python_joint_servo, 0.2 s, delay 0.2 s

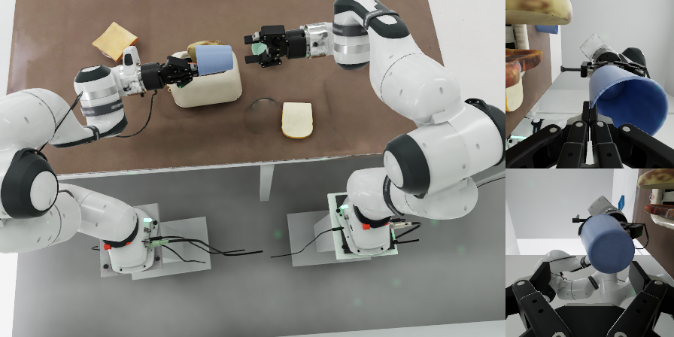R joints -7 -15 20 -143 100 94 -39, 387 -33 305, -7 100 1, -1 1 -100, 88. L joints -26 -17 12 -155 -100 101 48, 381 93 242, 8 -100 4, 3 4 100, 3. Camera -178 -26 1145, 27 -1 -96, -7 -100 -1
right.servo_j([-0.122, -0.255, 0.357, -2.495, 1.747, 1.643, -0.688])
right.gripper.move(0.088)
left.servo_j([-0.458, -0.300, 0.218, -2.700, -1.744, 1.762, 0.839])
left.gripper.move(0.003)

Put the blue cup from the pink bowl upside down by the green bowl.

right.gripper.move(0.087)
left.servo_j([-0.465, -0.315, 0.238, -2.696, -1.762, 1.720, 0.856])
left.gripper.move(0.000)
